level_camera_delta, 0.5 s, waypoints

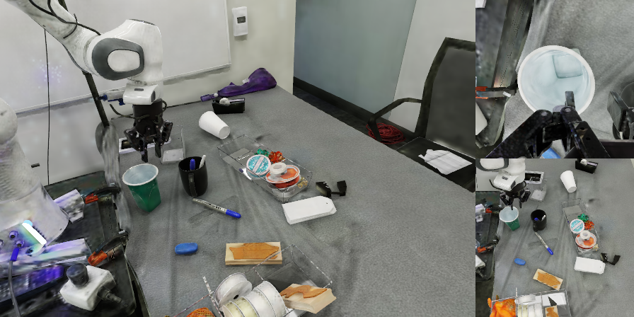R -276 456 709, -13 98 -14, 68 19 71, 38. Camera 615, -4 56 83, 100 7 0

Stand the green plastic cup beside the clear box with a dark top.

R498555500500499502500
